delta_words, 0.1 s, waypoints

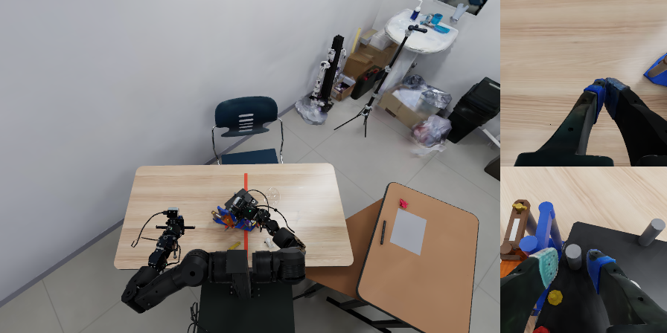R -101 1244 526, -75 48 45, 51 0 86, 24. L -327 1142 435, 1 63 77, 100 0 -1, 0. Camera 1359, -1 85 53, 100 1 0

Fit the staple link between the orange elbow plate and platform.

R right 1 up 2 away 1 tipaway 0 open 1 L left 1 up 1 away 1 tipaway 0
